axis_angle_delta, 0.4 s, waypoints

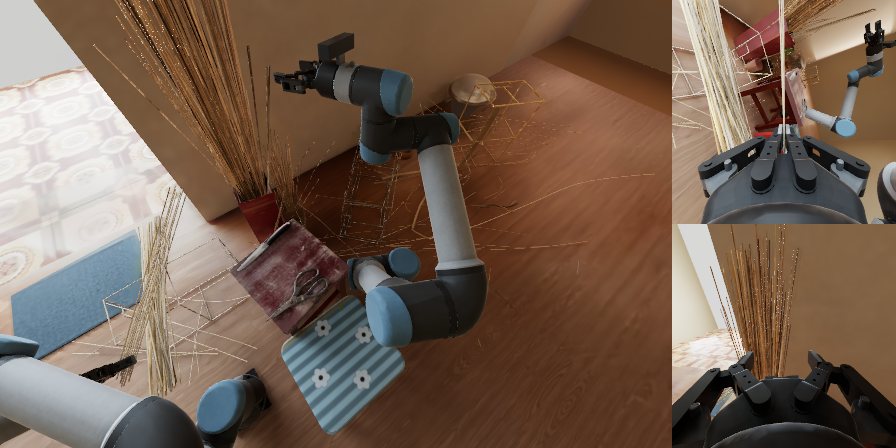R 435 -226 746, 94 32 -14, 31 -95 -11, 85. L 184 445 387, -2 -93 -37, -28 -35 90, 3. Camera -143 65 1075, 42 -31 -85, -60 -80 0

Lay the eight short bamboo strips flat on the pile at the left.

right position: 0.0 0.0 0.0; rotation: -0.38 -0.82 -0.43 0.1; gripper: 8.5
left position: 0.0 0.6 -6.6; rotation: 0.08 0.19 0.98 19.0; gripper: 0.0
